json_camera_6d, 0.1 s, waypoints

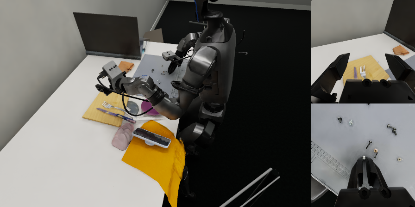R 77 -174 1125, -44 78 44, -45 -62 64, 6. L -204 -92 824, -72 -20 66, 63 -58 51, 82. Camera 670, 0 -72 -69
{"right": {"position": [0.077, -0.174, 1.125], "rotation": [-0.777, -0.087, -0.623, -0.446, -0.622, 0.643], "gripper": 0.006}, "left": {"position": [-0.204, -0.092, 0.824], "rotation": [-0.278, -0.790, -0.547, 0.633, -0.579, 0.514], "gripper": 0.082}}

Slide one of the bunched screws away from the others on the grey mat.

{"right": {"position": [0.084, -0.173, 1.115], "rotation": [-0.780, -0.081, -0.620, -0.455, -0.608, 0.651], "gripper": 0.020}, "left": {"position": [-0.204, -0.092, 0.824], "rotation": [-0.277, -0.790, -0.547, 0.634, -0.578, 0.513], "gripper": 0.082}}
